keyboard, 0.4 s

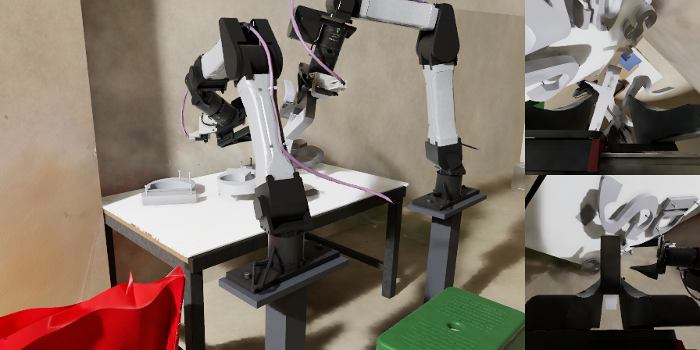R 106 131 1179, -28 94 19, -95 -24 -17, 24. L -7 207 1238, 58 57 58, -6 -68 73, 70. Camera 378, 0 26 96, 100 0 0

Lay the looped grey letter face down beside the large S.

R> f1 x18
